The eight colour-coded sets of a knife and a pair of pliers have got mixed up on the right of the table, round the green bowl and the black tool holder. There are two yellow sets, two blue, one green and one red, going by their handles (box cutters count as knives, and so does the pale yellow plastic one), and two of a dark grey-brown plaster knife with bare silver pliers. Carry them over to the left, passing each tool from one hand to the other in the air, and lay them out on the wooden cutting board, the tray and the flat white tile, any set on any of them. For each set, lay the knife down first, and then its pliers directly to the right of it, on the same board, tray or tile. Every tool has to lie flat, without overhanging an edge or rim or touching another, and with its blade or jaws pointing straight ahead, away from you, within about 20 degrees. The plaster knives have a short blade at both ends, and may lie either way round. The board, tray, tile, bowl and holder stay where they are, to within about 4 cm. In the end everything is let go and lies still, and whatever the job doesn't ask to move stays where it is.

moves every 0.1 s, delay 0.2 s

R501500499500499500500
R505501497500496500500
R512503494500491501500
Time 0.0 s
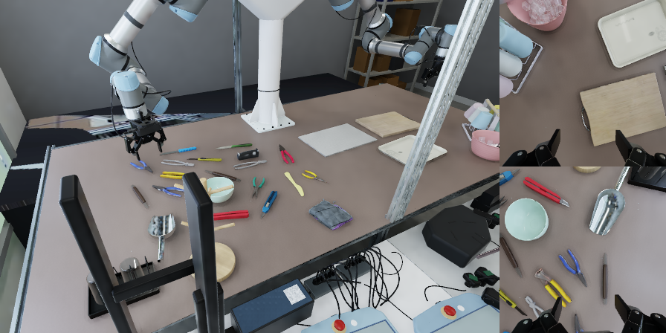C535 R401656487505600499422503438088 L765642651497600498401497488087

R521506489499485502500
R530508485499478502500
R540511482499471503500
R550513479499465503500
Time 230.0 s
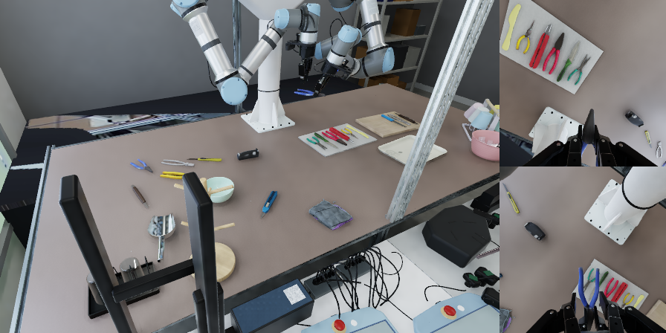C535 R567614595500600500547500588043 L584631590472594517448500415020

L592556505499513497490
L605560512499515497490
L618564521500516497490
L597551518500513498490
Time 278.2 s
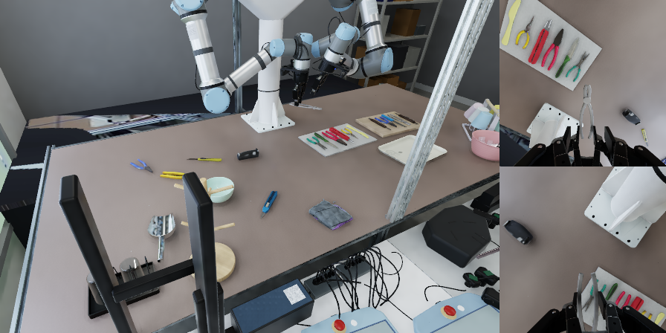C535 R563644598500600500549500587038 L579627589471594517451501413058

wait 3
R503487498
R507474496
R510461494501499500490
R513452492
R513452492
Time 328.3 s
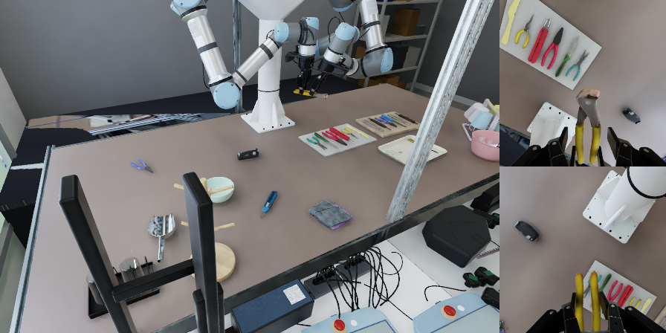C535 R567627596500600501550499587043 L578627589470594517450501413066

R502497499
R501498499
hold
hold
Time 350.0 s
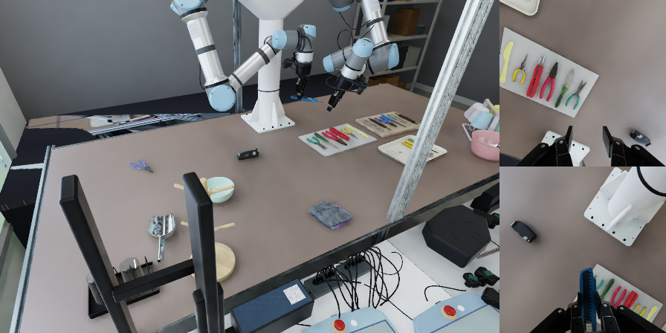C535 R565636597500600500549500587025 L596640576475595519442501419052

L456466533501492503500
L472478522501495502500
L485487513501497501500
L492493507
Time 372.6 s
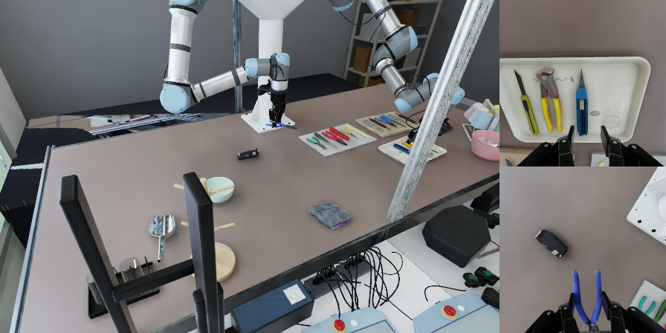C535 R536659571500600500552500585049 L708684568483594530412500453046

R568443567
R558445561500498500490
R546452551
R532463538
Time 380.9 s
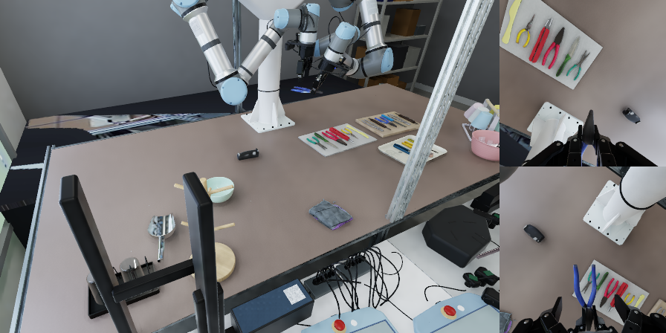C535 R566614596500600500549500587087 L578627590470594517451500413021

hold
hold
R500502500
R500502500
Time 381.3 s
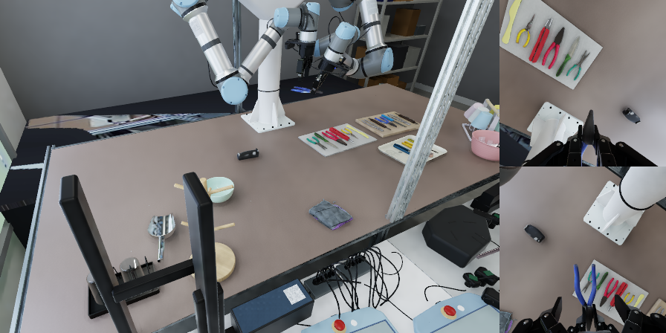C535 R566613596500600501549500587088 L578627590470594517451500413021

R500502500 L502503497500501500490
R500502500 L507509490499502499490
R500502500 L516519478499504499490
R500502500 L528530464499506498490
R500502500 L543542450498509497490
L558553439498511497490
L574563431499514497490
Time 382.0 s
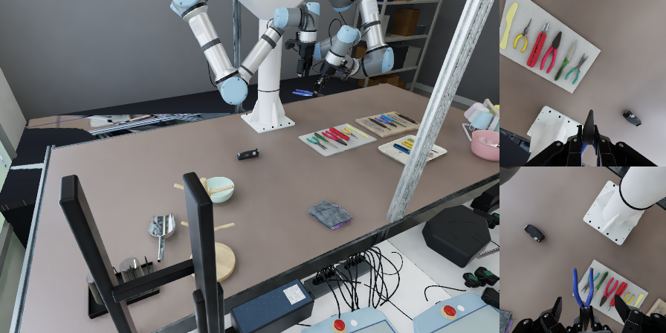C535 R566613596500600501549499587088 L581631586471594518449500414021

L590571427499515497490
L575557444499512498490
L588560445500513498490
L601563448500514498490
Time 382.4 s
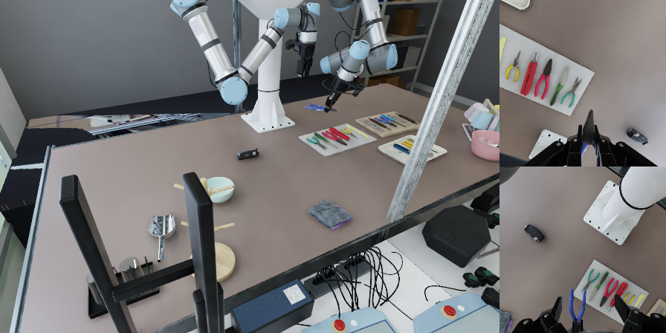C535 R566614596500600500549500587088 L597645570476595519440501420020

L584550460500511499490
L601555461500513499490
L615557466501514500490
L595545474501511500490
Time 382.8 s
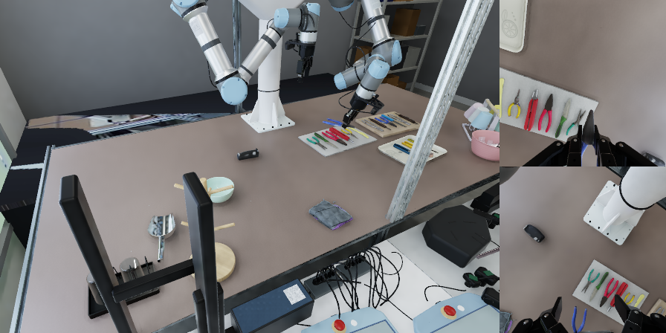C535 R566614596500600500549500587088 L618659558479595522432502427020

L610548479501512500490
L619549486501513501490
L597538491501510501490
L607539498501511501490
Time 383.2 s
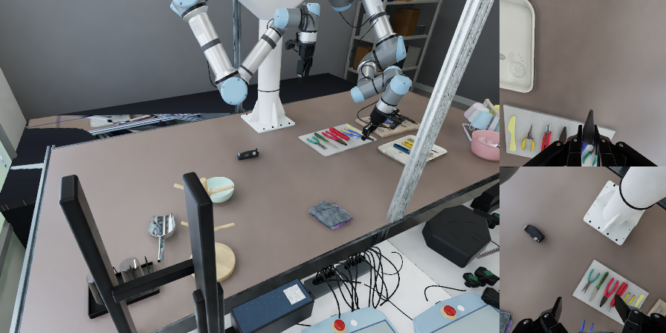C535 R566614596500600500549500587088 L642672551482595525424503435020

L610537505501511502490
L616536511501511502490
L615534517501511503490
L604528520501510503490
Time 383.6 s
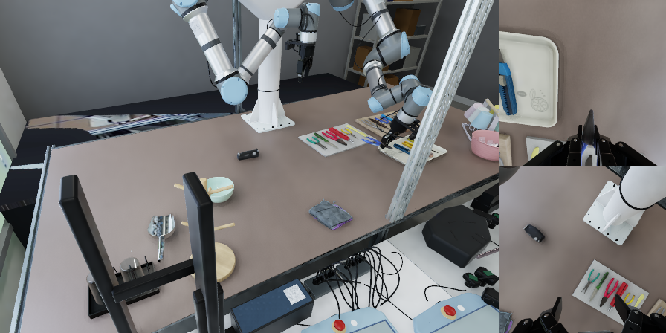C535 R566614596500600500549500587088 L667682550483595527418502442020

L587522520501508503490
L564515516500506502490
L542509511500504501490
L524504506
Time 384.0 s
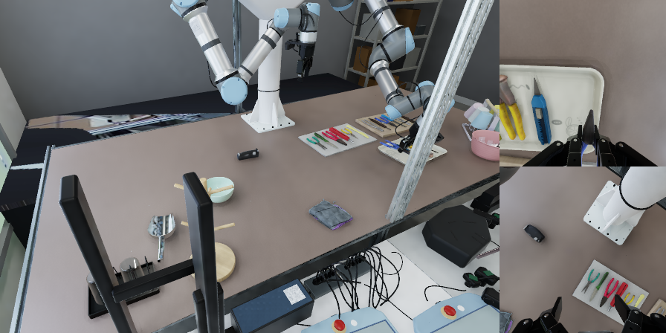C535 R566614596500600500549500587088 L692689554484594530414501449020

L513501503
L507500501
L505499500
L504499500
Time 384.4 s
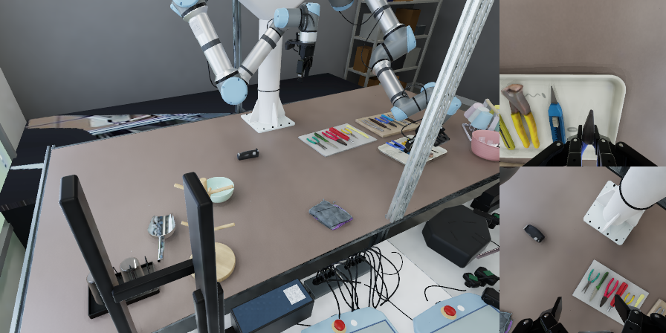C535 R566614596500600500549500587088 L699691556484594530412500452020

L504499499
L503499499
L503499499
L502499499
L502499499
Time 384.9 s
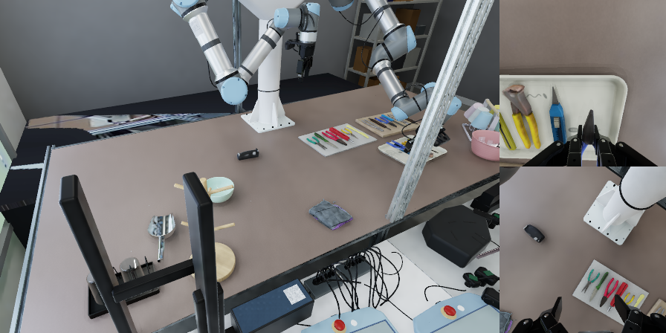C535 R566614596500600500549500587088 L700691556484594530412500452020

L502499499
L502499499
L502499499
L502499499
L502499499
L502499499
L502499500
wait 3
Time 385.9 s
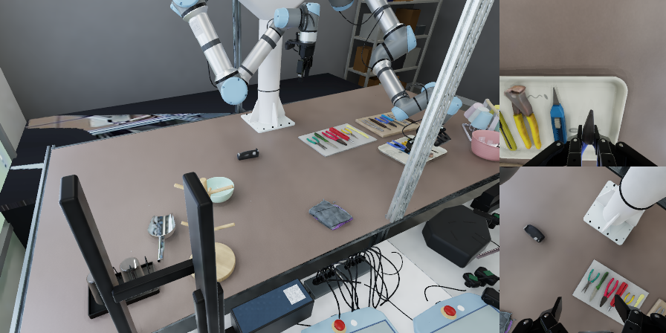C535 R566614596500600500549500587088 L701691556484594530412500452020

hold
L501506500
L502512499
L503518498500499500490
L502521497
L500521497
L499519498
L498516499
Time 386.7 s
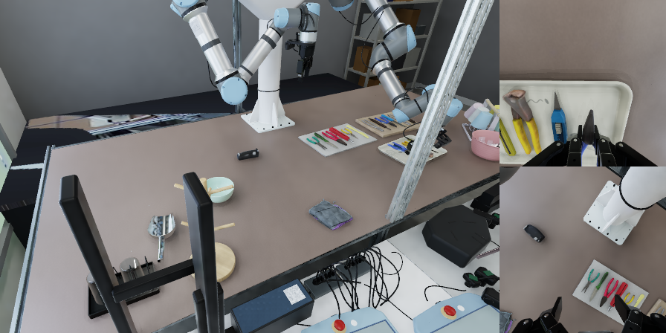C535 R566614596500600500549500587088 L702694555484594530413501451020

L498513499
L497511500
L497508500500500501514
L497505500500500501510
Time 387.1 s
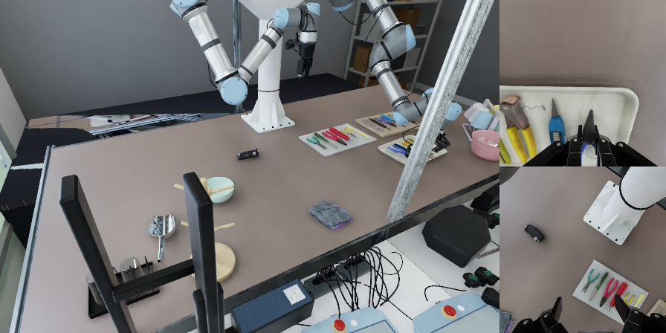C535 R566614596500600500549500587088 L703698555484594530413501451020

L497504500500500501510
L497503500500500500510
L497499500500500500509
L497496500
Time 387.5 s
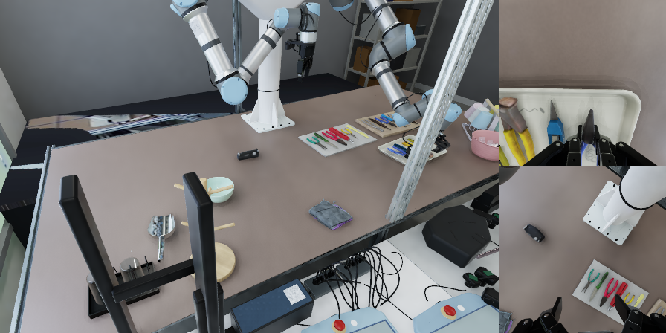C535 R566614596500600500549500587088 L703699555483594530413500451027

L497485501
L499475502
L500460502501500500540
L501448501501500500540
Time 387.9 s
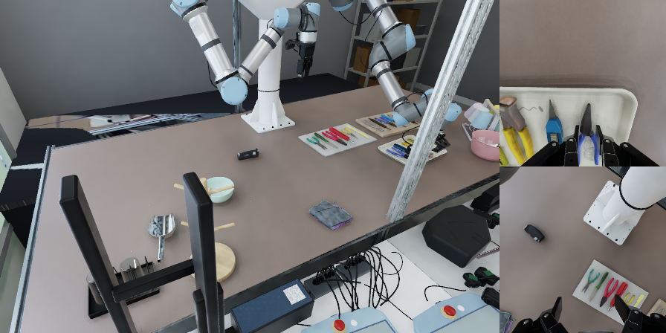C535 R566614596500600500549500587088 L702698554483594530413500451030

L500439501501500500540
L500434501500500500540
L500432502500500500540
L500431502500500500529
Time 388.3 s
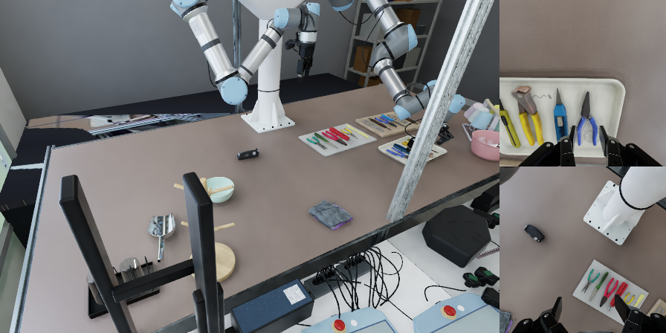C535 R566614596500600500549500587088 L702686554483594530413500451050

L500447502500500500517
L500464502500500500517
L500480502500500500510
L500490501
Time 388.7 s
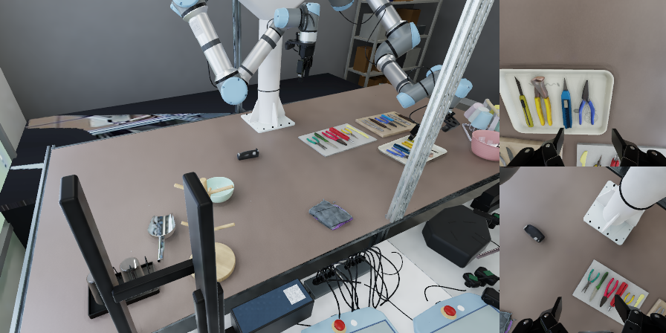C535 R566614596500600500549500587088 L702671554483594530413500451081

L500496501
hold
hold
hold
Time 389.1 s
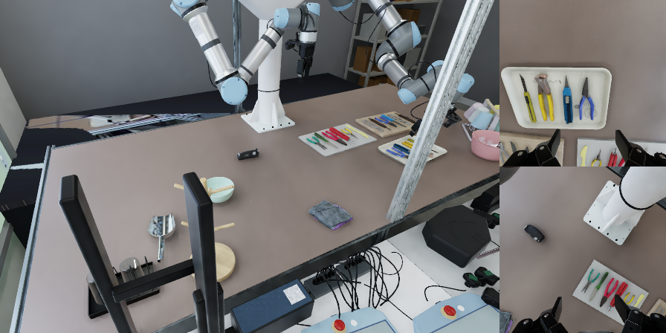C535 R566614596500600500549500587088 L702667554483594530413500451087

hold
hold
hold
hold
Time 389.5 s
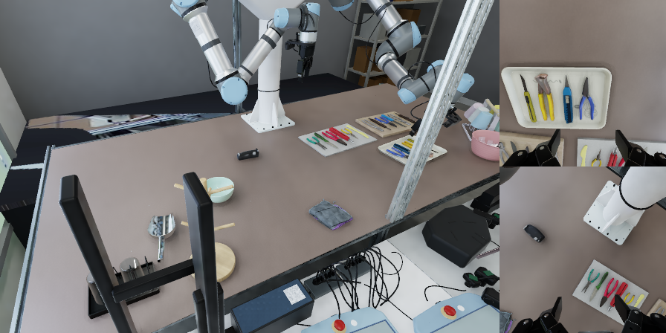C535 R566614596500600500549500587088 L702667555483594530413500451087

hold
hold
hold
hold
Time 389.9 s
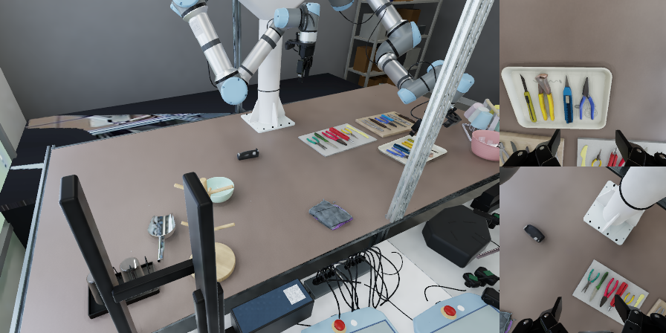C535 R566614596500600500549500587088 L702667555483594530413500451087

hold
hold
hold
hold
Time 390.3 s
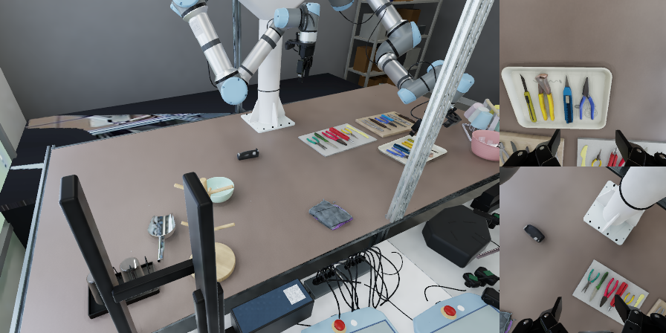C535 R566614596500600500549500587088 L702667555483594530413500451087

done
